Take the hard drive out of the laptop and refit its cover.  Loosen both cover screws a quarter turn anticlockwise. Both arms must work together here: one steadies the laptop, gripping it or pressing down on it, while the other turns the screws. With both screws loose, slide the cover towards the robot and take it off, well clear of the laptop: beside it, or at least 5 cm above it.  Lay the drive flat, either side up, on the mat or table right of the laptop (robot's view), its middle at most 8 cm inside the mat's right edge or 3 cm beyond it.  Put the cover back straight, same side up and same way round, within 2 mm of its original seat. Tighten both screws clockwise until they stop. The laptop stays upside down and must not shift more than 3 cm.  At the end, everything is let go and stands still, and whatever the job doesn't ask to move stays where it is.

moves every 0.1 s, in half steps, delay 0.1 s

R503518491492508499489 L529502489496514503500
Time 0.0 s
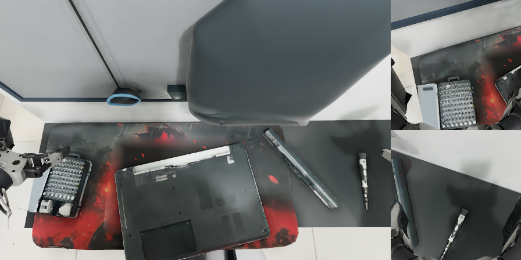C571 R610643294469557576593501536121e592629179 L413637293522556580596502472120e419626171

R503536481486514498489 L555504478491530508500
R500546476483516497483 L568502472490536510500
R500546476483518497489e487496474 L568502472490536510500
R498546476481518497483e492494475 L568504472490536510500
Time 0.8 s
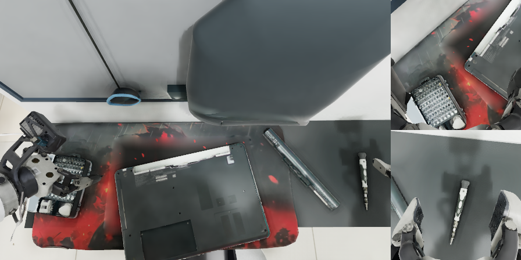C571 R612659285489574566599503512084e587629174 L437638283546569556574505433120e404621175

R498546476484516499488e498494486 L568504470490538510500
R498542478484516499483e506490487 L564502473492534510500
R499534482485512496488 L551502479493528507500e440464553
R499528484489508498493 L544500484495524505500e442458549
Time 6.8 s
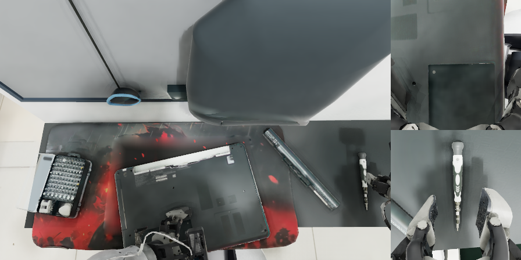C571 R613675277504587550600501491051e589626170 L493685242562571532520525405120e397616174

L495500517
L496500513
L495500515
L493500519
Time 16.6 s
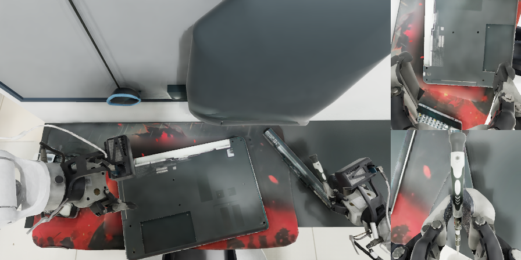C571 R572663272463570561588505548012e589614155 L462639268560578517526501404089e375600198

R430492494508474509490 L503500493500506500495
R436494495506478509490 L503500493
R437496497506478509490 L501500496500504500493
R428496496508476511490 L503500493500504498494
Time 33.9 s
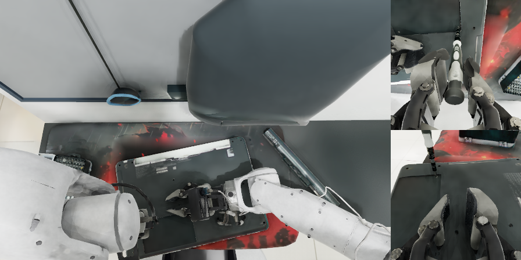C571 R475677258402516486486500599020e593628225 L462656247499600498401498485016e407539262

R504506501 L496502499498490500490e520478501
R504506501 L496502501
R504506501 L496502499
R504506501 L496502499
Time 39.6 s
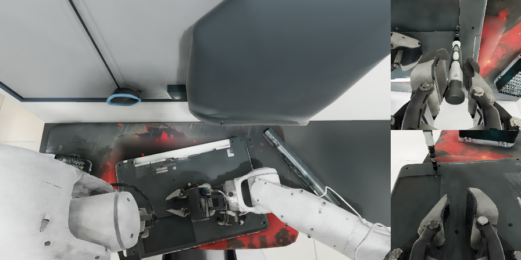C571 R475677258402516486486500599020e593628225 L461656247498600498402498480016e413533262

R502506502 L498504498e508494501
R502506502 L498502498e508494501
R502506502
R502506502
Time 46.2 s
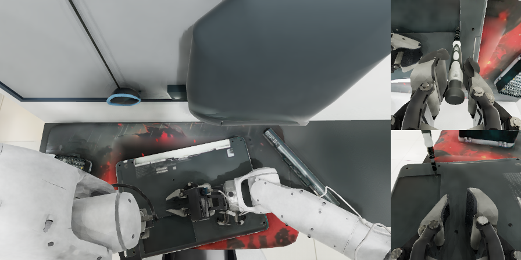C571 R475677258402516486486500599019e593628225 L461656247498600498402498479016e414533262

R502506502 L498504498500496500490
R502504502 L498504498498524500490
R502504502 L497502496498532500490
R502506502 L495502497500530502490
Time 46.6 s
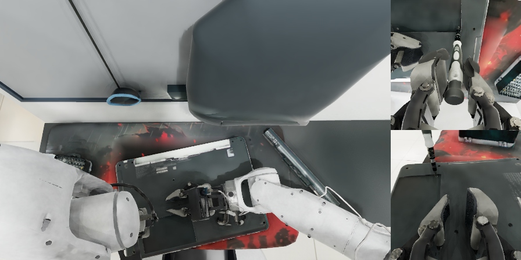C571 R475677258402516486486500599019e593628225 L462657247499600497401499485016e414533262

R502506502 L495502497500506502490
R502504502 L498502498498478502490
R502504502 L498502498498480500490
R502506502 L498504498
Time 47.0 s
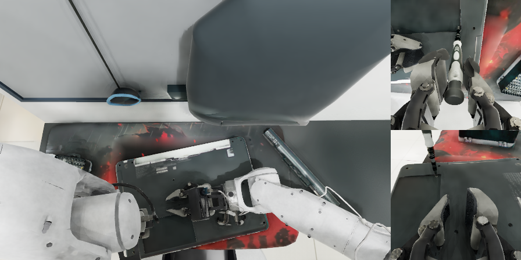C571 R475677258402516486486500599019e593628225 L462657247499600498402498482016e414533262

R502506502 L497504496
R502504502 L497502496
R502504502 L497502496
R502506502
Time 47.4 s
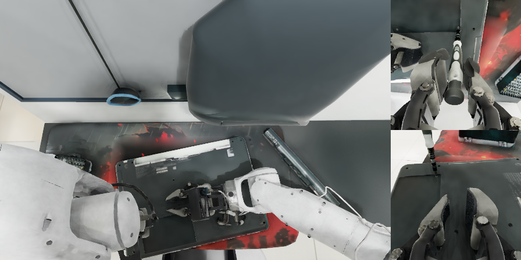C571 R475677258402516486486500599019e593628225 L461657247499600498402498480016e413534262

R502506502
R502504502
R502504502
R502506502
R502506502
R502504502
R502504502
R502506502 L500500500500484502490
R502506502 L500500500500470502490
R502504502 L502500502500464502490
R502504502 L503500504500462502490
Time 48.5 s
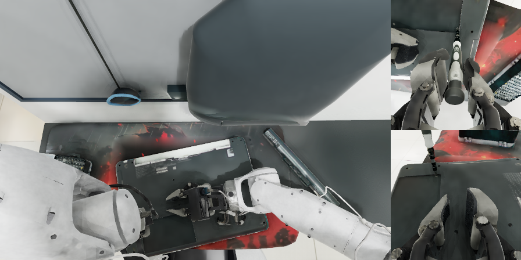C571 R475677258402516486486500599019e593628225 L461657247498600497407497463016e413534262

R502506502 L501500504502464502490
R502506502 L501500504502464500490e482516499
R502504502 L501500504502462500490e480518499
R502504502 L501500506500462502490
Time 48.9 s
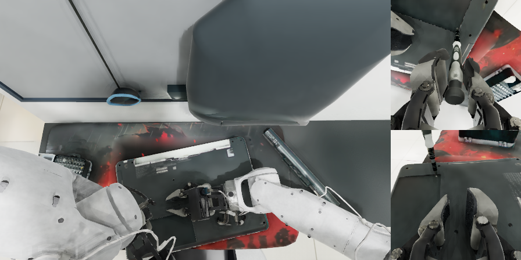C571 R475677258402516486486500599019e593628225 L461657247499600497419497442016e411536263

R502506502 L501500506500464502490
R502506502 L501500506502462502490
R502504502 L499500506502462502490
R502504502 L499500506502464502490e479520498
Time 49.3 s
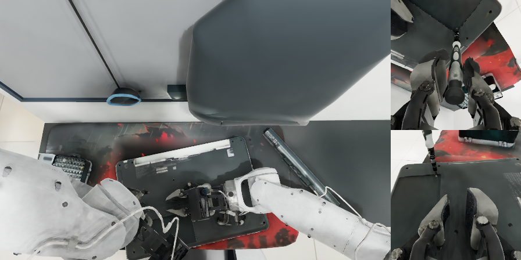C571 R475677258402516486486500599019e593628225 L461657247498600497438497422016e409538262

R502506502 L499500506502462502490e477522498
R502506502 L501500506500462502490
R502504502 L501500506500462502490
R502504502 L499500506502462500490
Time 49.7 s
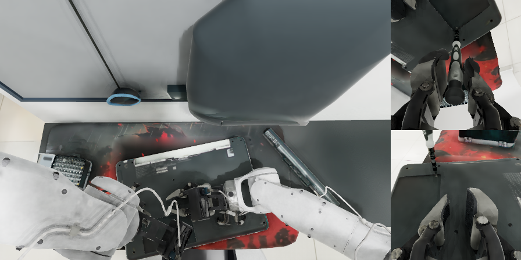C571 R475677258402516486486500599019e593628225 L461657247498600497464496407016e406541262

R502506502 L499500506502462500490
R502506502 L499500506502462502490
R502504502 L499500506500462502490
R502504502 L499500506500462502490e477528494
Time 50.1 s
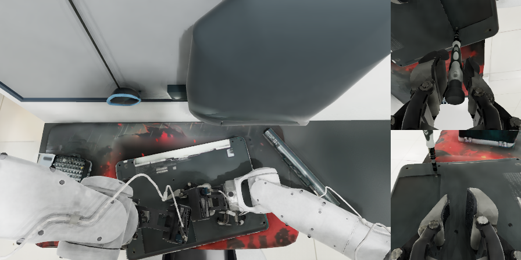C571 R475677258402516486486500599019e593628225 L461657247499600497491497400016e403544261

R502506502 L499500506502462502490e475530494
R502506502 L499500504502462502490
R502504502 L499500504500462502490
R502504502 L499500504500462502490
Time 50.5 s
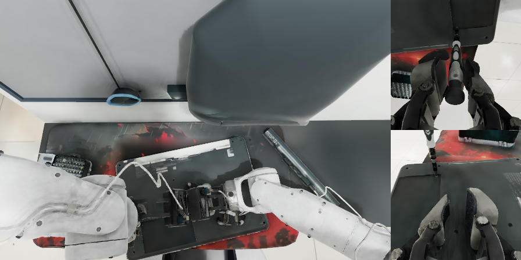C571 R475677258402516486486500599019e593628225 L461657248498600497515497401016e399548260

R502506502 L497500507500462502490
R502506502 L497500505502462502490
R502504502 L499500504502478500490
R502504502 L501500504500494500490e491512495
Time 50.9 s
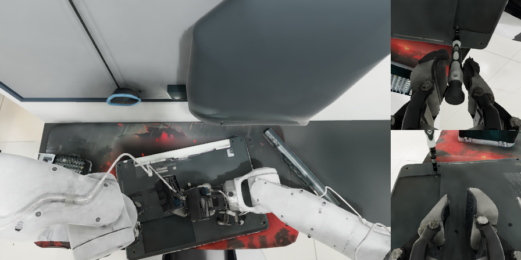C571 R475677258402516486486500599019e593628225 L460657248498600497539498408016e397551260

R502506502 L501500504e496510499
R502506502 L501500504
R502504502 L501500504
R502504502 L501500504
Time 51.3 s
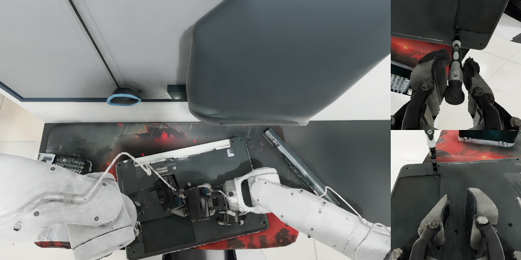C571 R475677258402516486486500599019e593628225 L461657248498600497541498409016e396552259

R502506502
R502506502
R502504502
R502504502
R502506502
R502506502
R502504502
R502504502 L500500500500512500490
R502506502 L500500500500524500490
R502506502 L500498500500516500490
R502504502 L498496500
R502504502 L498492500
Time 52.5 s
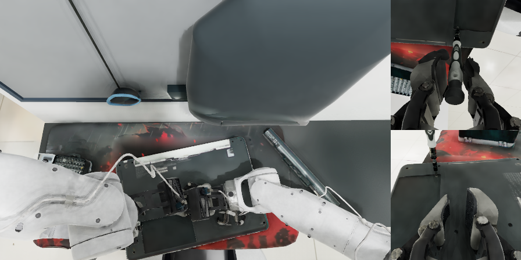C571 R475677258402516486486500599019e593628225 L461657248498600497531498405016e397551260

R502506502 L500488500
R502506502 L500490498
R502504502 L500494498
R502504502 L499496496
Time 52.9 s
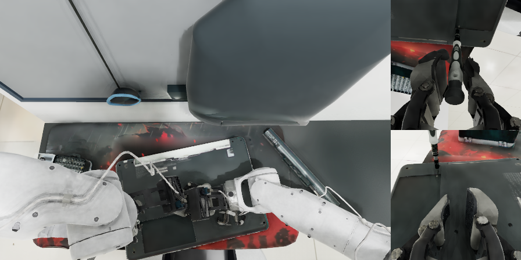C571 R475677258402516486486500599019e593628225 L461656249498600497532498405016e396551259

R502506502 L499498496
R502506502 L501498496
R502504502 L501498496
R502504502 L501498496
R502506502
R502506502
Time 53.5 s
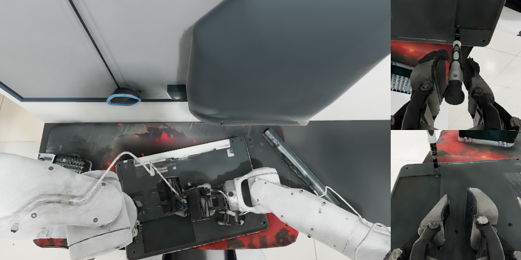C571 R475677258402516486486500599019e593628225 L461655248498600497531498405016e396550259

R502504502
R502504502
R502506502
R502506502
R502498502 L502496500500504500490
R502490502 L504490501500508500490
R516486499 L513492502502520498490
R526482498 L519498503502530498490
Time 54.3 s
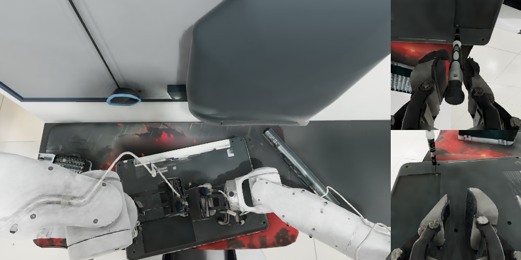C571 R477677259403518487487500599019e595627225 L462654248498600497525498403016e398549260

R546484494 L523500504500538500490
R559484492 L524500508502538500490
R568492492 L524500510502538498490e525502516
R568490492 L523500506502538498490e523506514
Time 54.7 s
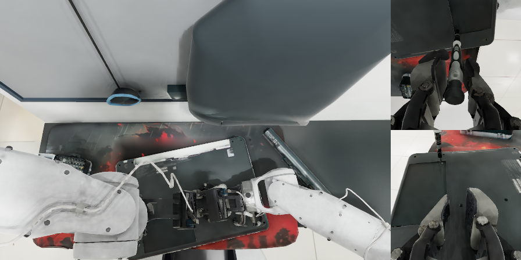C571 R487676258403518487487500599019e601623223 L466654249498600498500498400016e403548263

R568490492 L525502506502536500490
R570490492 L525502504500538500490
R568490492 L525502506500538500490
R568492492 L526502508502538498490
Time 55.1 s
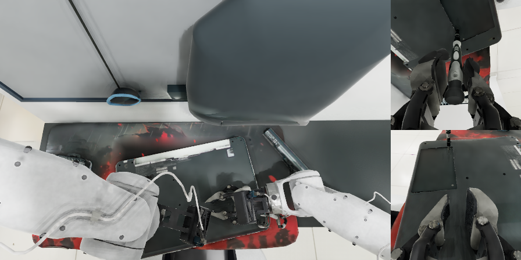C571 R504676256403518487487500599019e610617220 L471654249498600498470498405016e409548266

R537496493 L526500510502538498490e520508511
R510502496 L526500508500536498490e518510509
R493500497e498498513 L527502505500536498490
R493500497e496498513 L525502506502538498490
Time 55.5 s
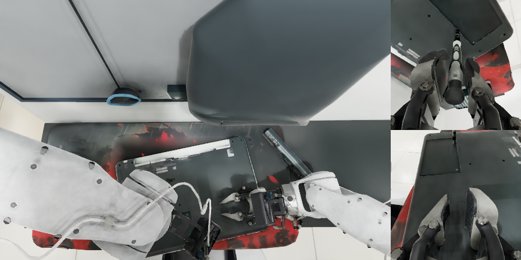C571 R509677256402518487487500599019e612614219 L476654250499600499445499417016e413548268

R493502497 L525502504502538500490
R493506497 L525500506500536500490
R493506497 L526500508500538498490e517510507
R495506497 L526500510502538498490e513514506
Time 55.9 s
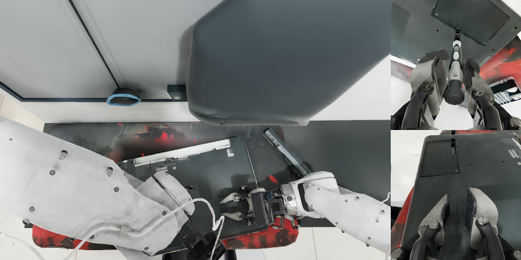C571 R509677256402517487487500599019e612614220 L480654251499600500426499433016e418548269

R497504494 L527502503500536498490
R497504494 L527502501500536498490
R497506494 L525502504500536498490
R495506495 L523502504500534500490
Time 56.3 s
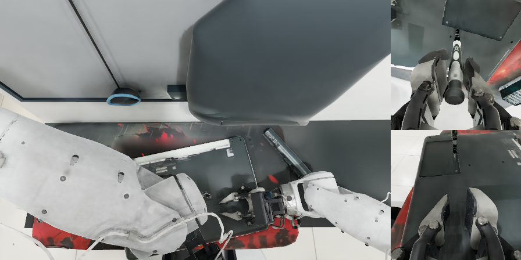C571 R509677256402516487487500599019e612614220 L485654252501600500410501456016e421550270

R497504494 L517502503500522500490
R497504494e500496512 L513502502500516498490
R497506494e500494512 L513502502500518498490
R497506494 L513502502500518500490e524482500
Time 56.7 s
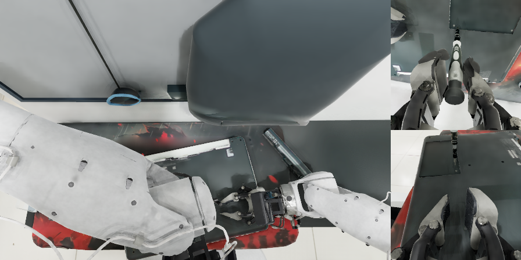C571 R509677256402516487487500599019e612614221 L488654252501600500404501472016e424550271

R497504494 L511502502500512500490e530472499
R497504496 L503506508502506500490
R497504496 L501512506502504500490
R497504494 L502510502e522484498
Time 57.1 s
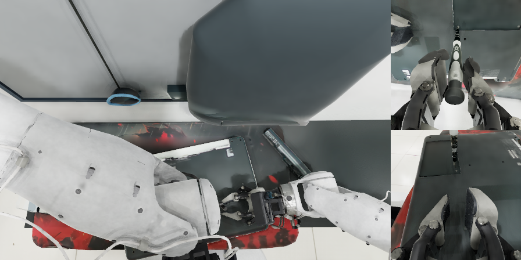C571 R509677256402516487487499599019e612613222 L490655253502600500402502480016e427547271

R497504494 L502506500e520480499
R497504494 L499500508
R497504494 L499500506
R497504494
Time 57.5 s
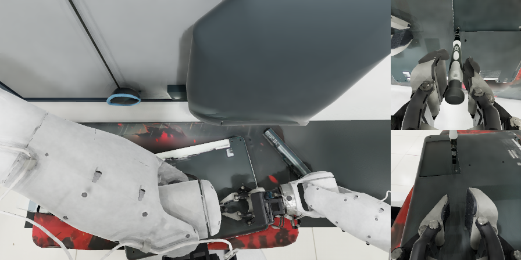C571 R509677256402517487487499599019e612613222 L490656253501600500402501481016e429546271

R497504496
R497504494
R497504494
R497504494
R497504494
R497504494
R497504494
R497504494
R497504494
R497504494 L498502498
R497504494 L496502499
R497504494 L496502499
R497504494 Le510488498
